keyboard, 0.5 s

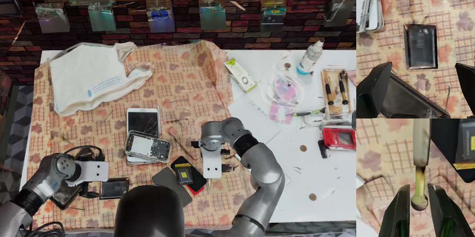R 95 955 295, 3 100 -6, -100 3 1, 17. L -216 926 214, 43 90 -1, -2 -1 -100, 71. Camera 1027, 0 92 40, 100 0 0

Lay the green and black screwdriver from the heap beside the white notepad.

R> d56 f54 s13 i1 q15 x17
